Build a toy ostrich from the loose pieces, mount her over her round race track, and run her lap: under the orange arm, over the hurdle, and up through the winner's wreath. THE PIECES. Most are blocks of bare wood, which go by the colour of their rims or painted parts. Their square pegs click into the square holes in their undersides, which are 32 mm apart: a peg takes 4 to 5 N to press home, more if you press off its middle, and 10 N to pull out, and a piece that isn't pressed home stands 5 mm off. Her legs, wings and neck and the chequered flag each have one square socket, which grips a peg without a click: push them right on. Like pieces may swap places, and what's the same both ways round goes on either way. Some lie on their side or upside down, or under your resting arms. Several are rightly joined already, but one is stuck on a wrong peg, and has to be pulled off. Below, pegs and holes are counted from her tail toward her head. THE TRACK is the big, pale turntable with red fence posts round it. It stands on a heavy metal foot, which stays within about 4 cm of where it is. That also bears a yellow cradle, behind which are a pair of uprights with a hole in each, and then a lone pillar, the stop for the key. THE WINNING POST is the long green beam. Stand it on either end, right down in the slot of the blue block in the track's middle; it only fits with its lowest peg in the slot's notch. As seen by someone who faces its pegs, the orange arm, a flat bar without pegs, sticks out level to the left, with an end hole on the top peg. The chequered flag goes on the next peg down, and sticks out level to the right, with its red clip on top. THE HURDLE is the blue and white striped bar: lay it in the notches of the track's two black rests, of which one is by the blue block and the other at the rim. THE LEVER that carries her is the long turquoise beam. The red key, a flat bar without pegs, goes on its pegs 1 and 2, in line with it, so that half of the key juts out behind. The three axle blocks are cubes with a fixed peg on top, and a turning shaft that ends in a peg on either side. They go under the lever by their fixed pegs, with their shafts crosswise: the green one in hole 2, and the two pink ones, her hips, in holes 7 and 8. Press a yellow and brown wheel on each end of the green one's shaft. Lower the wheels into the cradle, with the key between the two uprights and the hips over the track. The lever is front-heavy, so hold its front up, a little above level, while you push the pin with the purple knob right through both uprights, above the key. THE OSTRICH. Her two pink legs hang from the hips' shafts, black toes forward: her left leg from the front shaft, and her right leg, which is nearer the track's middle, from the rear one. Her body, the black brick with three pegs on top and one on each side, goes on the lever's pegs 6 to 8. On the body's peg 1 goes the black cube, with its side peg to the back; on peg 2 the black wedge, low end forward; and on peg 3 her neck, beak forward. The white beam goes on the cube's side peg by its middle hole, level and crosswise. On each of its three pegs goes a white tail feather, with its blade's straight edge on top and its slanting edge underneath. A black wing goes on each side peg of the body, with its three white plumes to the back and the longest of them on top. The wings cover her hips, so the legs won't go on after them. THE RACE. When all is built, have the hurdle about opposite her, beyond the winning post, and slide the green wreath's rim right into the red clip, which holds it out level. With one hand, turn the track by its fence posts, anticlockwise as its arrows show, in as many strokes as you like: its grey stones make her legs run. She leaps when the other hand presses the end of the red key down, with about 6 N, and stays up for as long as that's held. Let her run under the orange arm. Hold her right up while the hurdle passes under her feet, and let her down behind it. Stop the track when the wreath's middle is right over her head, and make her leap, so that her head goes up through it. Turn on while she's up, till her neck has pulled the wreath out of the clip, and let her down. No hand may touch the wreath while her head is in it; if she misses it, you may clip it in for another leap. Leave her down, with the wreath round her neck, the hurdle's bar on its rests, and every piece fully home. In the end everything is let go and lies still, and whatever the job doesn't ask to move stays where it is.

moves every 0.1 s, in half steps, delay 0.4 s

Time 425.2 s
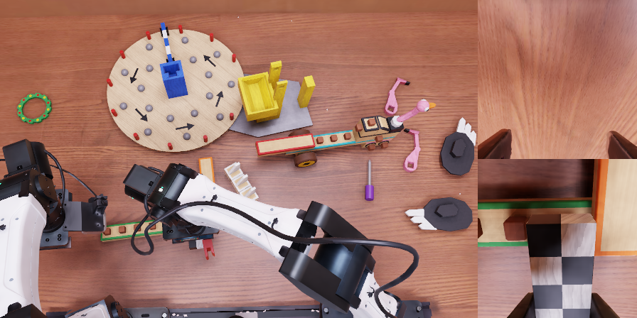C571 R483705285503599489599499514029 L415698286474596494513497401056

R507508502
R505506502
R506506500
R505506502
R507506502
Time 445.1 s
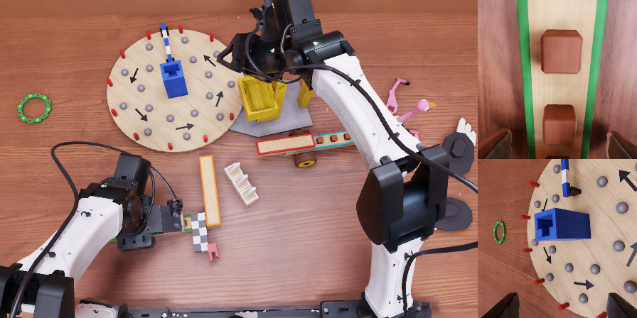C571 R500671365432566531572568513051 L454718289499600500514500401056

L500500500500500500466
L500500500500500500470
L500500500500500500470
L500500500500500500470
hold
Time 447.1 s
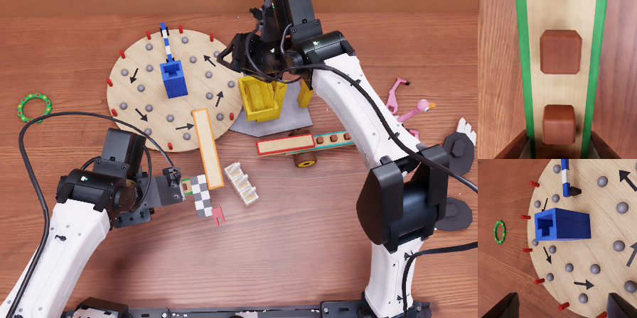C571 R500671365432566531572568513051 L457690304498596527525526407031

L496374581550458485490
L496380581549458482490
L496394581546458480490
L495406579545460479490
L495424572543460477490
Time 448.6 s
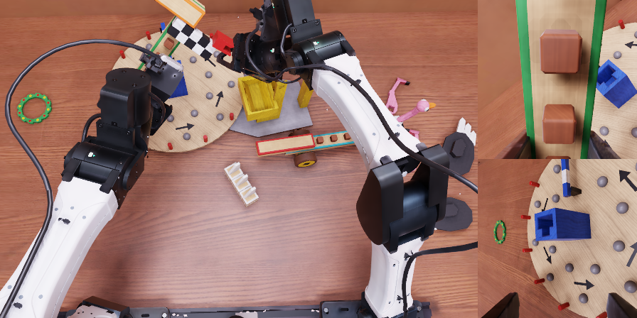C571 R500671365432566531572568513051 L463655351490546588582554480031

L487504550533470464490
L487500552535472461490
L487496550535474461490
L489492551536476461490
L490488553538476460490
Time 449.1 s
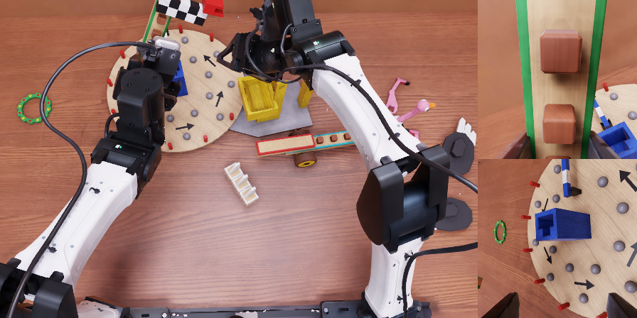C571 R500671365432566531572568513051 L464657364485525596593537504031

L495494549535478461490
L498492546532480465490
L500482539530482467490
L496480523523486476490
L493480511515488484490
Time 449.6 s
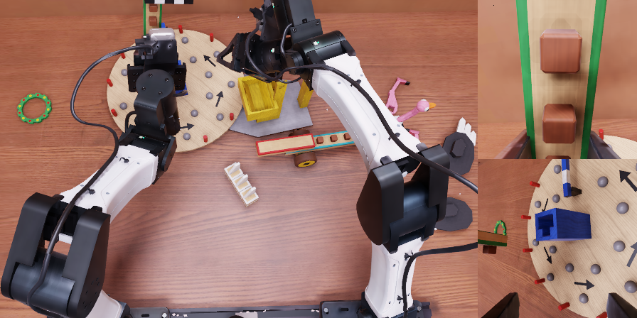C571 R500671365432566531572568513051 L464662374480510597597517519031

L493478505511490489490
L493480505510492492490
L495484504510492492490
L494490502508492493490
L494494500506492493490
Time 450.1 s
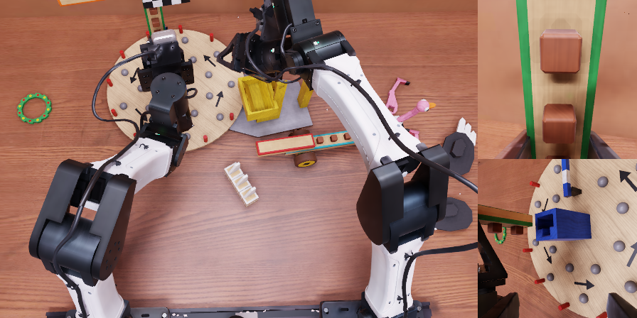C571 R500671365432566531572568513051 L466666377476505597597505524031

L494492500505492496490
L491490499505492496490
L489488500505492496490
L489486500505492496490
L489486500505492496490
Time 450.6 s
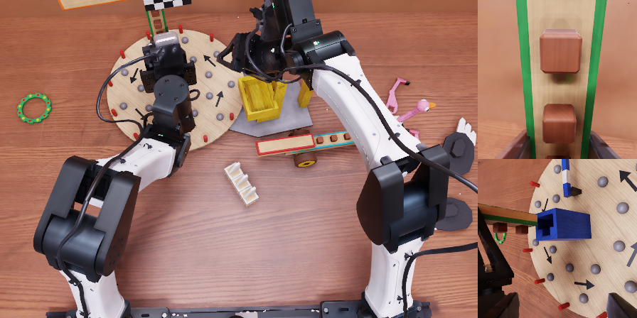C571 R500671365432566531572568513051 L467667377476504597597504524031

L489486500505492496490
L489486500505494496490
L489486500505494496490
L492486501505494496490
L492486501505494496490
L492486501505494496490
L492486501505496496490
L494486500505496496490
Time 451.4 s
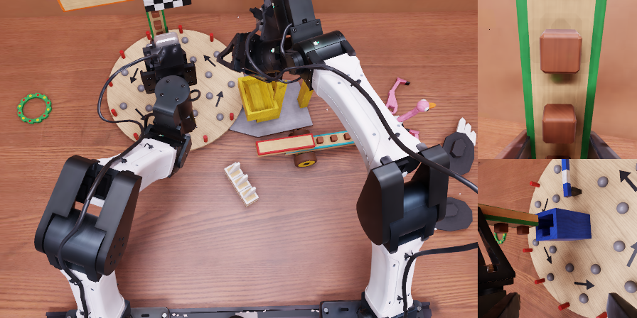C571 R500671365432566531572568513051 L467668377475504597597504525031

L494486500505496496490
L494486500505496496490
L494486500505496496490
L494488500505496496490
L494488500505496496490
L496490501
L496492501
L496492501
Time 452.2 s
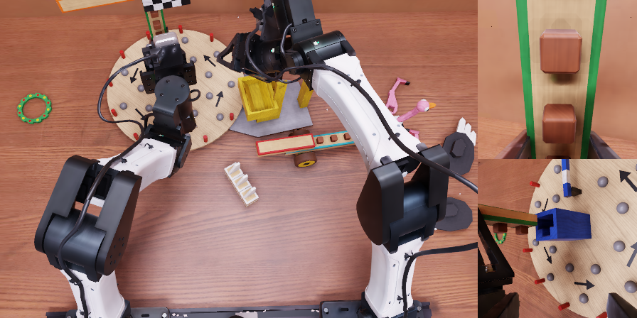C571 R500671365432566531572568513051 L466667377474503596597503526031

L498492501
L499492503
L497492503
L499492503
L499492503
L499492503
L499492503
L499492503
L503500501
L507504502504502499490
L510510503
L511516502501504502490
L513518500
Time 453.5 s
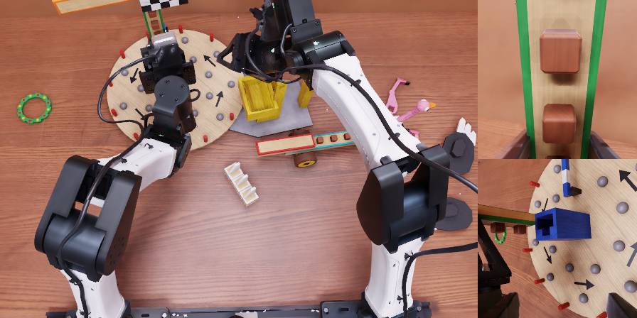C571 R500671365432566531572568513051 L466666377473502596596501527031

L515518499501506502490
L512518498499506503490
L507516497497504503490
L504516499495504504490
L503514497495504504490
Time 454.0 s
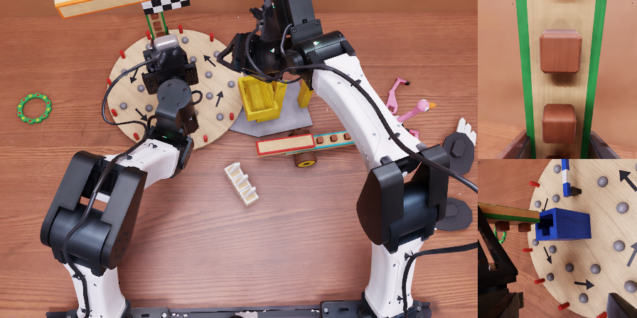C571 R500671365432566531572568513051 L467668377474499597597499526031

L503514497497504503490
L503514497497504503490
L503516497495504504490
L503518497495504504490
L503518497495504504490
L503518497495504504490
L503518497493504505490
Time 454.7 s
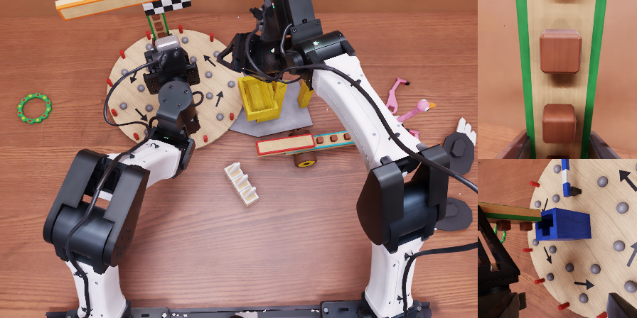C571 R500671365432566531572568513051 L468667377474498597597499526031

L503516497495504504490
L504514499495504504490
L504514499495502504490
L504514499495502504490
L506516498495504504490
L506518498495504504490
L506518498495504504490
L506516498495504504490
L506512498495504504490
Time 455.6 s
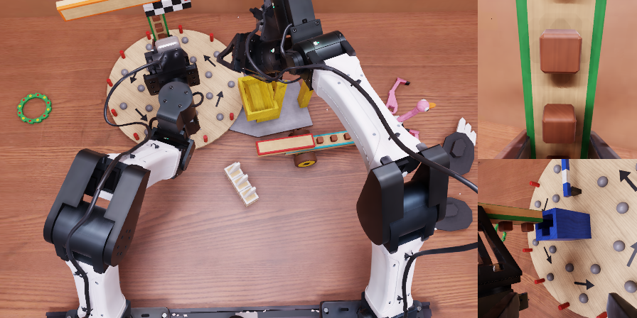C571 R500671365432566531572568513051 L468668377474499597597499526031

L506512498495504504490
L506512498495504504490
L506510498495504504490
L506510498495504504490
L506510498495504504490
L506510498495504504490
L506510498495504504490
L506508498497504503490
L504506499
L504502499
hold
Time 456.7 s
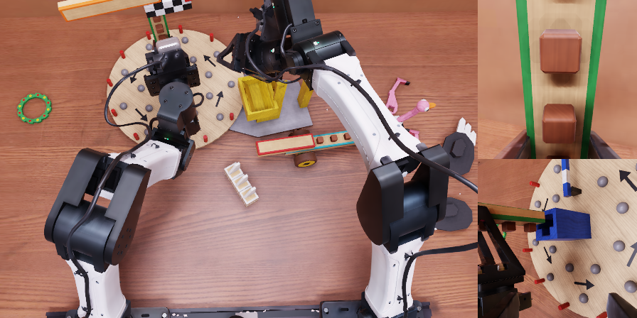C571 R500671365432566531572568513051 L468670377475500597597500525031

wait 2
L502504499
L500508500498502501490
L501512502
L501514502496500501490
L499518503
L499518503
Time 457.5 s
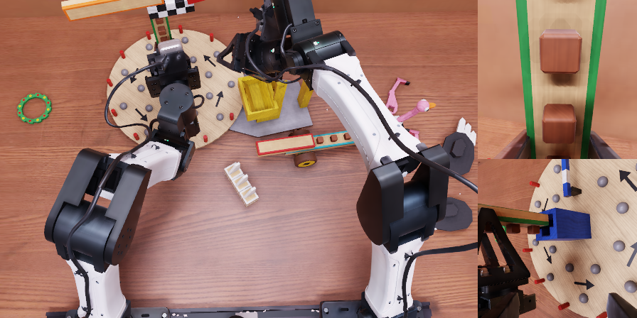C571 R500671365432566531572568513051 L468671377476501597597502524031

L499516503
L498510501
L498508501
L498510501
L498510501
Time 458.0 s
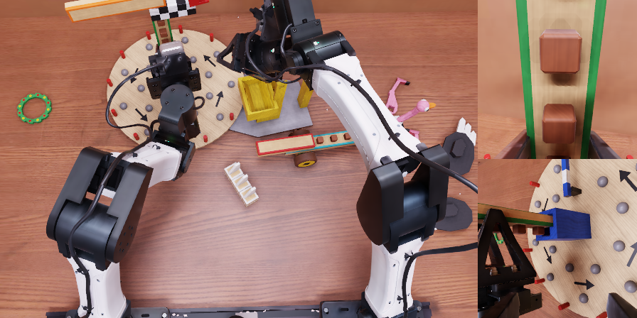C571 R500671365432566531572568513051 L469673377476502597597502524031

L498510501
L498508501
L498508501
L498508501
L498508501
L498508501
L498508501
L498508501
L500506500
L500506500
L498506501
L500506500
L500506500
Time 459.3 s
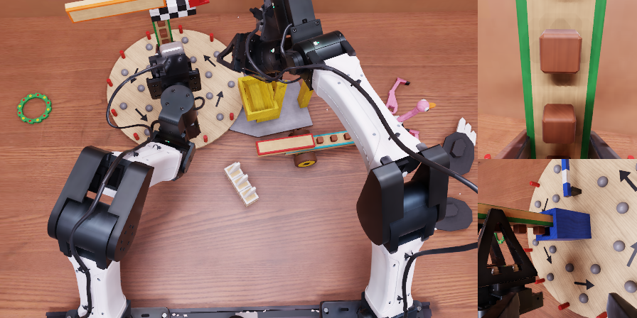C571 R500671365432566531572568513051 L469673377476502597597503524031

L500504500
L500504500
L500504500
L498504501
L500504500
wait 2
L498512501
L500518500
L500524500
L500520500
L499520498
L500524500
L500528500
L500524500
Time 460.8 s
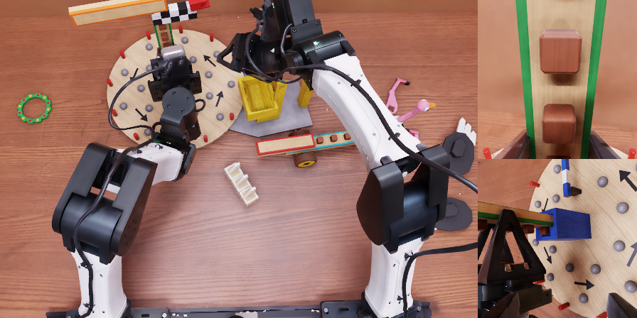C571 R500671365432566531572568513051 L468677377476502597597503524031

L500520500
L500522500
L500524500
L501524502
L501518502
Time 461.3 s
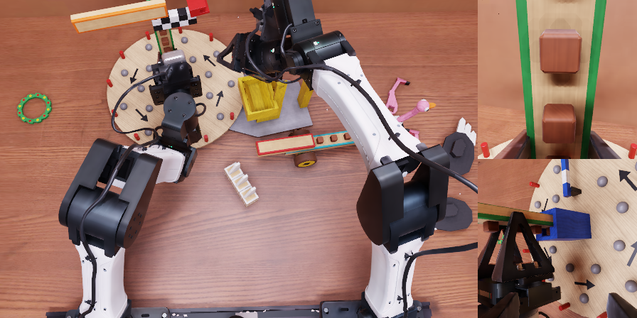C571 R500671365432566531572568513051 L468680377475501597597502525031

L501514502
L501514502
L501514502
L501514502
L503514501
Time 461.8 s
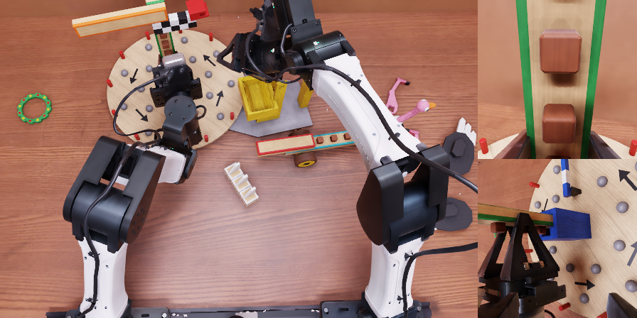C571 R500671365432566531572568513051 L468682377475501597597502525031

L503512501
L501512502
L503512501
L503512501
L501512502
L501512502
L501512502
L501500502496502501523
L501488502496502501523
L501488502496502501520
L498476501
L496470501
L496470500506500498500
L496468500506498498500
L496468500506498498500
L494468500506498498500
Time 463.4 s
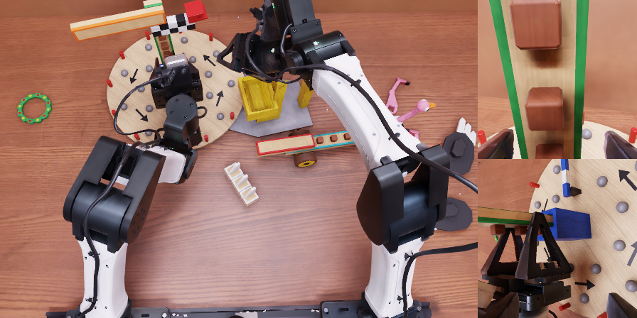C571 R500671365432566531572568513051 L469684377477505597597504523054

L494468500506498498500
L494468500506498498500
L494468500506498498500
L494468500506498498500
L496466500507498497500
L496468500507498497500
L496474500506498498500
L496480500
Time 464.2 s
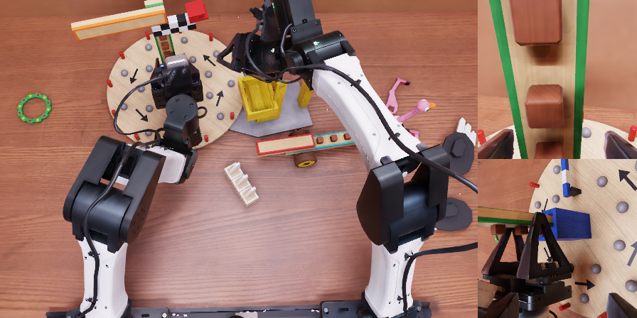C571 R500671365432566531572568513051 L469684377477505597597505523054

L497482499
L497482499
L496482500
L496482500
L496482500
L496480500
L496482500
L496484500
L497488499
L498488501
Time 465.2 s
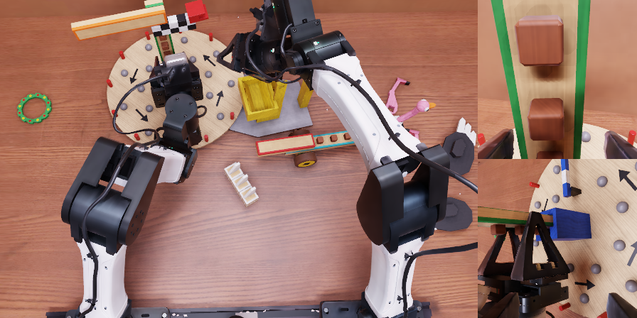C571 R500671365432566531572568513051 L469683377477504597597504523054

L497488499
L496488500
L496488500
L496488500
L498488501
L498488501
L498490501
L498490501
L498490501
L498490501
L498490501
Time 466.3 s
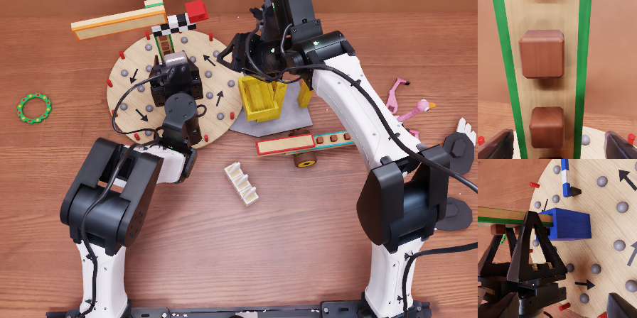C571 R500671365432566531572568513051 L469682377477504597597503523054

L496490501
L498492501
L498494501
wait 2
R501492497492508495500 L506500476
R504484494483518489500 L511502451
R504472500480526486500 L517500427502506493500
R504468509481532484500 L527498417503514484500
R498486511484526485500 L522498434502512482500
R508506510480532482500 L520494445503518475500
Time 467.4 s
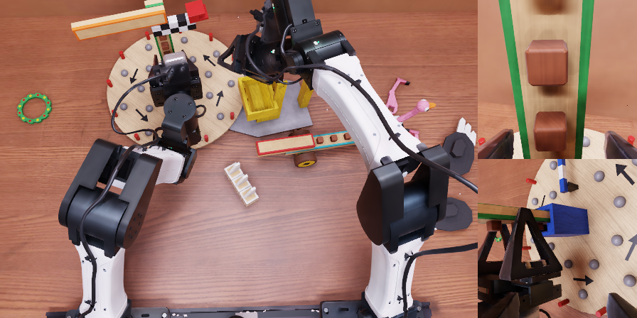C571 R502671363434570528574567507051 L469681374477503597597503523054

R522518507476536477500 L521494449503524469500
R539514502475544473500 L524492450502532461500
R550506502479546474500 L528488455503536456500
R564506495483546477500 L528490460502534459500
R576508491485546478500 L525494463500532461500
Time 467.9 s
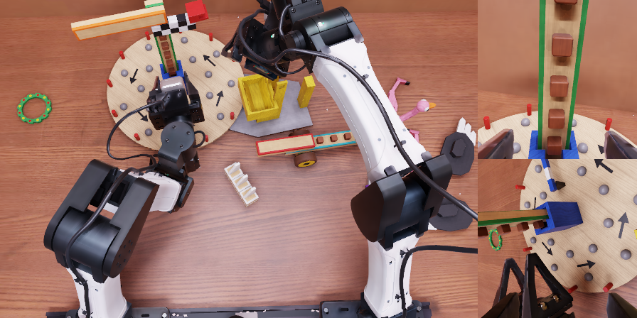C571 R505662361446579528579559485051 L471679361484503599598492516054

R574506487488540479500 L518498470498526467500
R587498480490542478500 L518498470496528467500
R594492477492544479500 L521496464495530465500
R580494480493538481500 L517500470494524472500
R582496480492540479500 L520504469491526471500
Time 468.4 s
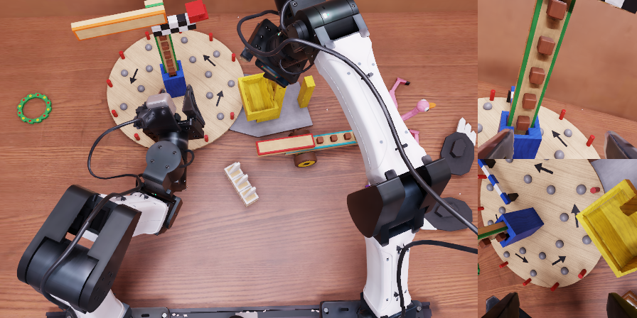C571 R515663357465590527580544459051 L475675352503503600594467498054

R587502476492542478500 L521506464490528467500
R576504480492536479500 L516508468489524472500
R582500480494538479500 L518506468488526473500
R589500475493540477500 L521506464487528471500
R580500479492536479500 L518506468488524475500
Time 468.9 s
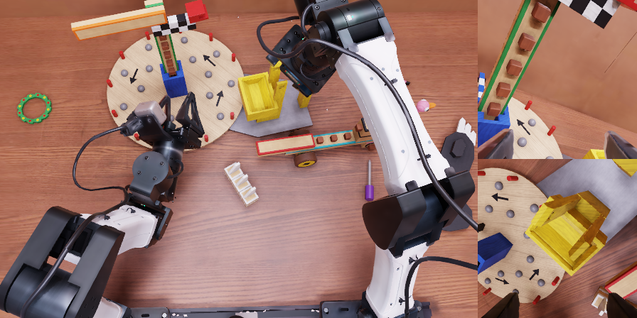C571 R529662352480594527572533439051 L478671346518501598585449485054

R584498479494538479500 L519506465485526471500
R587500476495542476500 L520508463482526470500
R575500478496536478500 L518506468486522473500
R581500476495538474500 L521504464485526471500
R586506474494542472500 L519508459480528469500
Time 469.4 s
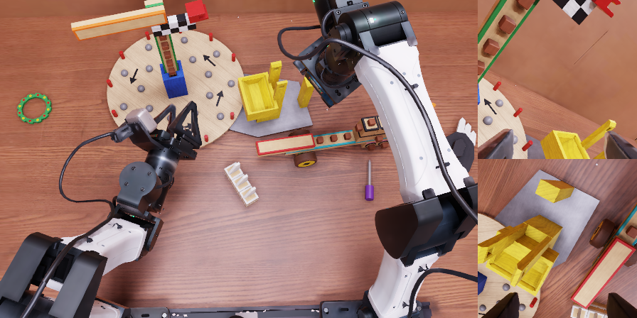C571 R544662347497597524559521422051 L480668339533502595570432477054

R592520472494548466500 L520504452476532464500
R591526474494548462500 L525500448475534462500
R571546480494544455500 L526500450473536463500
R556564485492538452500 L526504450472534466500
R540558493493530460500 L521508460476528475500
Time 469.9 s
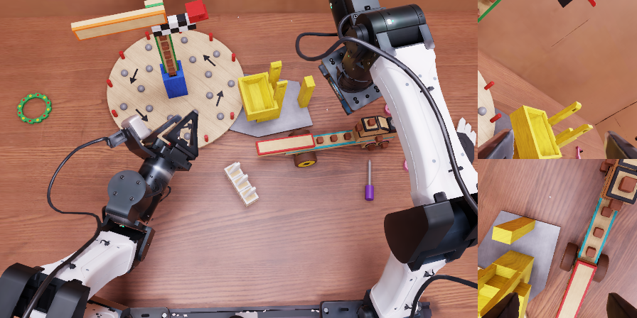C571 R557664343515597518542510410051 L483665332546501589551418474054

R532562501497524463500 L520510463476526477500
R529566504500518466500 L517510466477524479500
R530566501498516467500 L517512466477524479500
R525550499496512472500 L514514474482518486500
R526540505498508477500 L514514474478518487500
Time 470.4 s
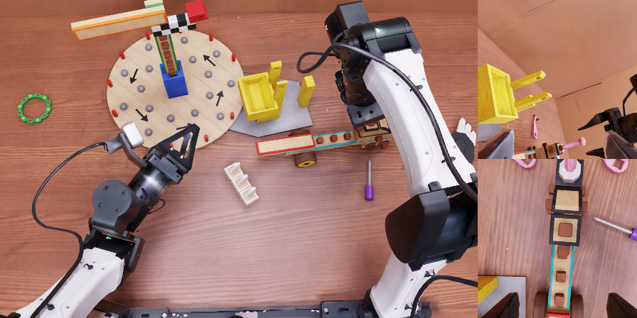C571 R565672340535593509525501403051 L486662325559500581531408478054

R523534510501504485500 L513514472477520485500
R523534510500502487500 L511506472481520484500
R524530506498502488500 L512510476482518486500
R523522504498502488500 L513516478481516490500
R522516502495502487500 L511516479482514492500
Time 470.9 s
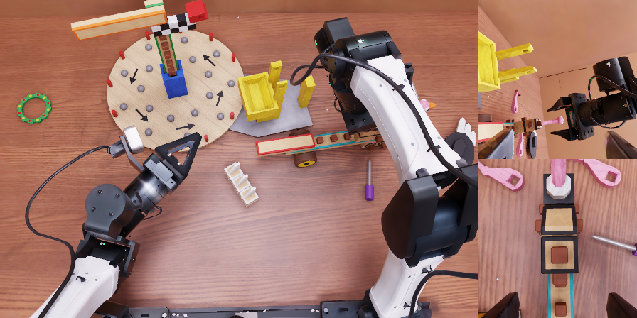C571 R568680341544589509518501402051 L488660319568500573516403485054

R518514502495502487500 L510514481484514491500
R515514501496500489500 L510510481486514492500
R516514503496500489500 L508516488487510494500
R515514501496500489500 L505516492490506497500
R515514501496500489500 L503518497491504499500
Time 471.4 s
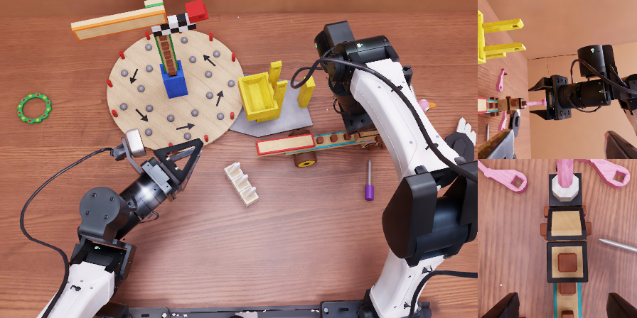C571 R569682341544589509517502402051 L490658316574499568508401490054

R515514501496502489500 L501518497492504501500
R515512501496502489500 L501520497493504503500
R515512501496500489500 L502518499494502502500
R515512501496500489500 L502514499
R515512501496500489500 L502514499
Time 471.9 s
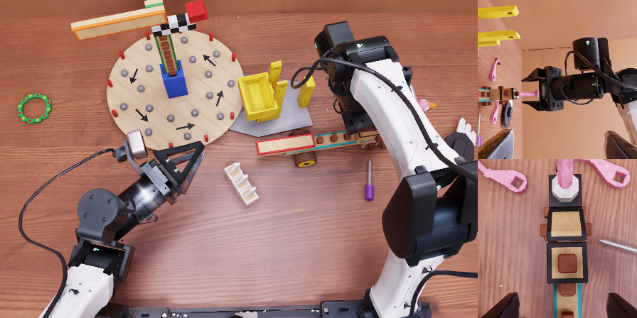C571 R569682341544589509517501402051 L490658314576500565505400494054

R515512501496502489500 L502514499
R515512501496502489500 L501516502
R515512501496500489500 L501518502
R515512501496500489500 L501518502
R515512501496500489500 L503518501
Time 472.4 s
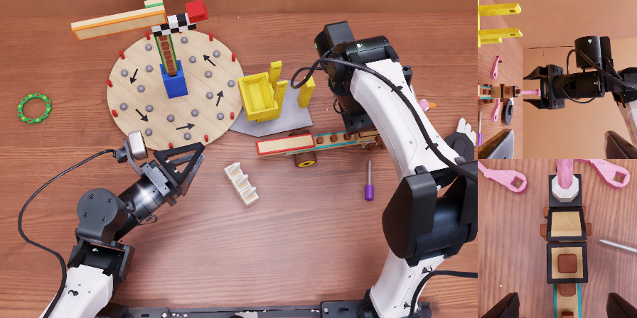C571 R569682341544589509517501402051 L490658314576500565505400494054

R524528502496500489500 L503518501
R533544503494498489500 L501518502
R540556500491498488500 L501518502
R542556497491498488500 L503518501
R533542496492496490500 L501518502
R530540495491496488500 L501518502
R529538498494498489500 L503518501
R529536498494498489500 L503518501
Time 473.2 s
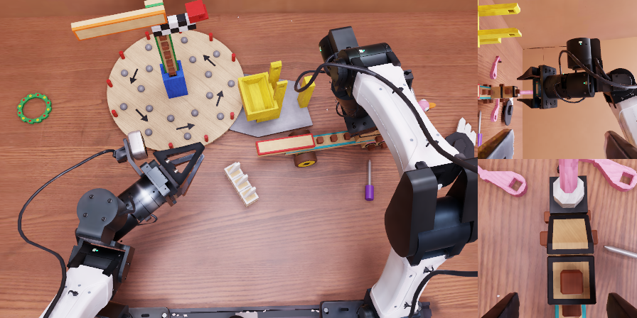C571 R573689342544589510518502402051 L490658314576500565505400493054

R528532496494500489500 L501518502
R525530497492500490500 L501518502
R523530498492500490500 L503518501
R523532498492500490500 L501518502
R524538495492498490500 L501518502
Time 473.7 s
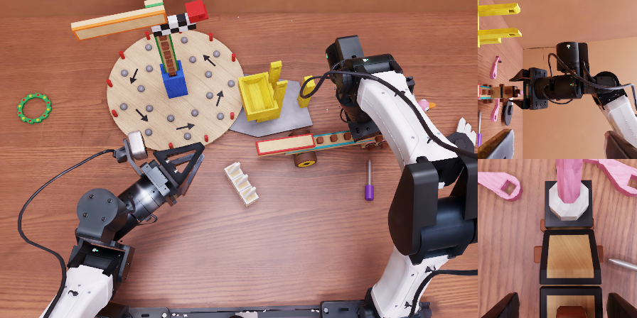C571 R575694342544589510518502402051 L490658314576500565505400493054

R523538493491498488500 L503518501
R521532492489500489500 L503518501
R519526493489500489500 L501518502
R518522496492500490500 L501518502
R518520496492500490500 L503518501
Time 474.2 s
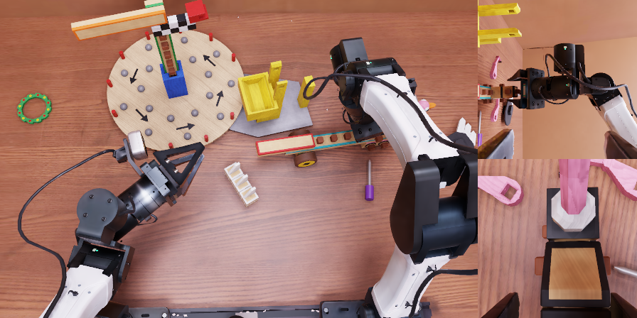C571 R577696343544589511519503402051 L490658314576500565505400493054

R516520496492500490500 L503518501
R515520494492500490500 L501518502
R515520494492500490500 L501518502
R515520494492500490500 L503518501
R515520494492500490500 L501518502
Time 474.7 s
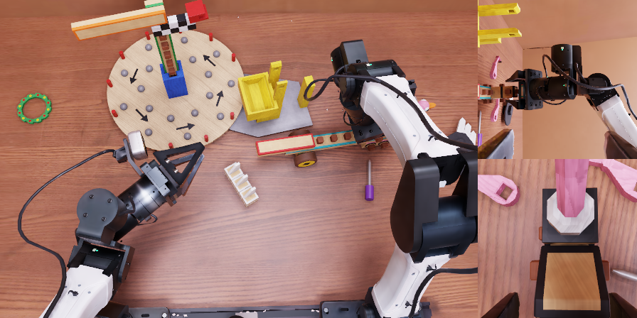C571 R577697343544589511519502402051 L490658314576500565505400493054

R515520494492500490500 L501518502
R513518495495502491500 L503518501
R511510496495502493500 L503518501
R506504500 L501518502
R504500500 L501518502
L501518502
L501518502
L503518501
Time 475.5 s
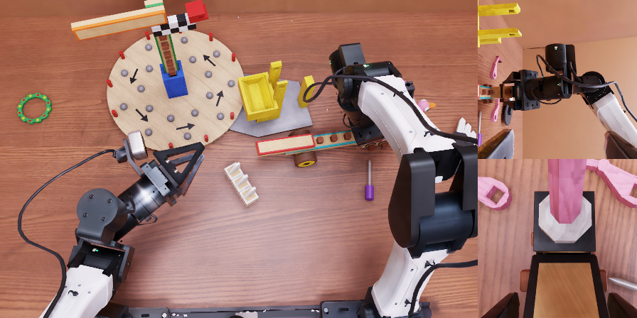C571 R579699342547588508519498402051 L490658314576500565505400493054

L503518501
L501518502
R501498504 L501518502
R500498504 L503518501
R500496504 L503518501
R500496504 L501518502
R500496504 L501518502
R500496504 L503518501
R500496504503500501460 L501518502
R500496504503500501460 L501518502
R499496503503500501469 L503518501
R499496503502500499469 L503518501
